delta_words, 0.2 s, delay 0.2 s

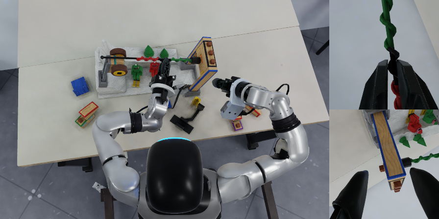R 175 812 346, -39 77 51, -88 -47 3, 47. L 1 821 429, 15 1 99, -46 89 6, 10. Camera 1013, 0 95 31, 100 0 0

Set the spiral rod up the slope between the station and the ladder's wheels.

R right 0 tipaway 0 open 1 L right 10 down 4 near 1 tipnear 1 cw 2 close 10
